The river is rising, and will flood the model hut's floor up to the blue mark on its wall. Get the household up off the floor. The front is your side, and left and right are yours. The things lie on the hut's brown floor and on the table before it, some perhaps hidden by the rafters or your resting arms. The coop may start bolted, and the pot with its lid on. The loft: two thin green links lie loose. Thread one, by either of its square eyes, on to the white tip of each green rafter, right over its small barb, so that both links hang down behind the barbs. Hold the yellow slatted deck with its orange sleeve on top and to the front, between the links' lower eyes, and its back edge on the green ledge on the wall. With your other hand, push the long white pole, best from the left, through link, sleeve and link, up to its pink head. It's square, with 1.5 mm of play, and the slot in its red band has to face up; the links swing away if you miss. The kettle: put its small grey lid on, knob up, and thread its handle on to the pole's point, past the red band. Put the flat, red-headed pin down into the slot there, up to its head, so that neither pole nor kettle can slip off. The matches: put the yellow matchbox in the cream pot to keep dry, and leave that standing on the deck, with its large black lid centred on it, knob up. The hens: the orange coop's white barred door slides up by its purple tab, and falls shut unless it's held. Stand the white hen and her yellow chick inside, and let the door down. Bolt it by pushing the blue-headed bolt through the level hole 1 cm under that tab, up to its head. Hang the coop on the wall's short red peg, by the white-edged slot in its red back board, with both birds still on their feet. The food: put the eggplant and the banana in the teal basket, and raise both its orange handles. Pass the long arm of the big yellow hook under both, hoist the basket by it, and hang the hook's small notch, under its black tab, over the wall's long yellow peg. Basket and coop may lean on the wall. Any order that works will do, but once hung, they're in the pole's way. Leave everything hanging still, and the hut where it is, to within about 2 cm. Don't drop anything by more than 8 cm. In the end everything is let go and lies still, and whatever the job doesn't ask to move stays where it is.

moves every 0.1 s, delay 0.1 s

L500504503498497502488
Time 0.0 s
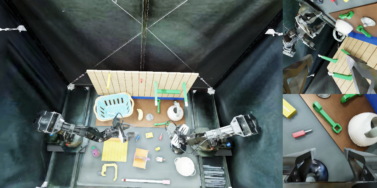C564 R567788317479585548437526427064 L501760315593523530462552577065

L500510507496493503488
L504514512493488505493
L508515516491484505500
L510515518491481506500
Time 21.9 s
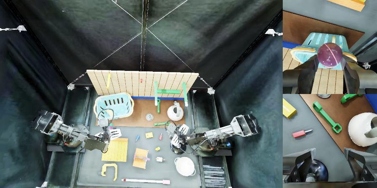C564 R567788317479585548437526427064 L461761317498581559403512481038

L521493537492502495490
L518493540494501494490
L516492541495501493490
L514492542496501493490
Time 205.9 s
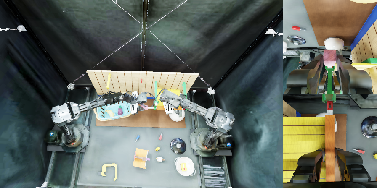C564 R557757350534594498504501600020 L515759351568573497503501600022

L501497499
L501497499
L501497499
L501498499
L501498499
L501498499
L501498500
L501498499
L501498499
R499501499500500500514 L501498499
R499501499500500500511 L501498499
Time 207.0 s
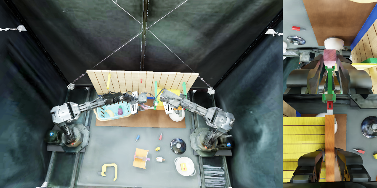C564 R557758350534594498504501600020 L515759351568573498503501600022

R500501500500500500508 L500498499
hold
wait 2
R500495500
R498489500
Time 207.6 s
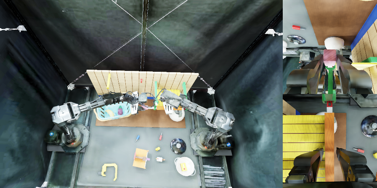C564 R556758350533594498504501600029 L515759351569573498502501600022

R495484500
R495482500 L498500503
R496486500 L498500504
R497491500501499500470 L498500502
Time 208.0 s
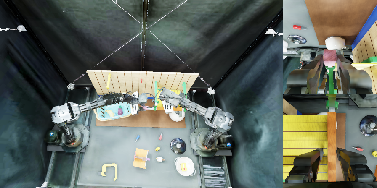C564 R555754350534594498504501600029 L516758350569573497503501600022

R499495500501499500470 L498500502
R499497499500499500484 L499500502
R499497499 L499500502
R499497499 L499501502
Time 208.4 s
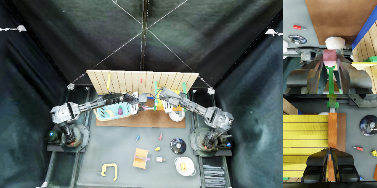C564 R555753350534594498504500600000 L515758350569573497503501600022

R499498499
hold
L499501502
L499500502
hold
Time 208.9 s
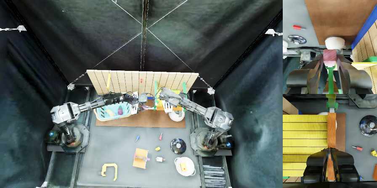C564 R555752350534594498504501600000 L515758350569573497503501600022

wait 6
R502497503500501502500
R505490510500502509500
R510477520500505518500
R518462532502508528500
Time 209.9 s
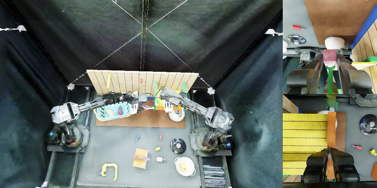C564 R554750351528596498503502600000 L515758350569573497503501600022

R525450539506509534500
R531440540511510537500
R537433537517510536500
R540428531522509534500
